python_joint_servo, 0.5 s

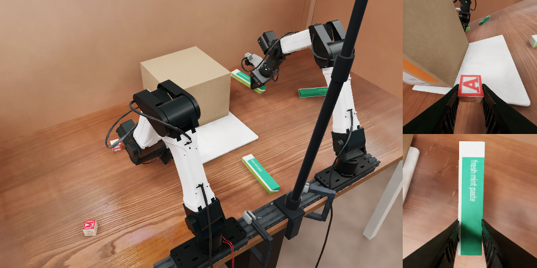R joints -7 123 89 -28 -9 -19, 511 -291 55, 47 8 -88, 24 -97 4, 33. L joints 7 111 47 3 66 82, 360 146 65, 32 -88 -35, -92 -19 -35, 30. Camera -428 527 844, 65 -39 -65, -52 -86 -1
right.servo_j([-0.119, 2.140, 1.548, -0.488, -0.152, -0.337])
right.gripper.move(0.033)
left.servo_j([0.121, 1.941, 0.814, 0.046, 1.158, 1.426])
left.gripper.move(0.030)

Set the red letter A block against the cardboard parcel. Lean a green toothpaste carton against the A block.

right.servo_j([0.022, 1.769, 1.011, -0.098, 0.029, -0.081])
right.gripper.move(0.000)
left.servo_j([-0.076, 1.851, 0.672, 0.539, 1.062, 1.349])
left.gripper.move(0.000)
